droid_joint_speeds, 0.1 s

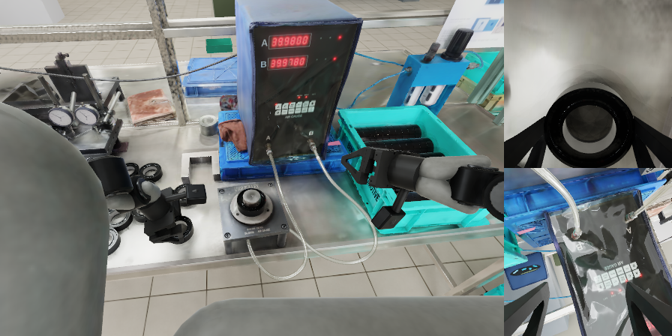R joints -81 78 -109 -123 -85 16 -8, 437 -160 208, 77 40 -49, -26 91 33, 64. L joints -50 73 -75 -113 19 29 -36, 392 240 31, 7 -25 -97, -97 -25 0, 67. Torso joints 709. Base. Camera 66 62 564, 70 -1 -71, -1 -100 0

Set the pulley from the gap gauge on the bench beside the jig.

[-0.11, 0.19, 0.24, -0.11, 1.00, -0.47, -0.53, 0.28, 0.04, -0.02, -0.01, 0.03, -0.02, -0.03, 0.03, 0.38, 0.000, 0.000, 0.000, 0.00]
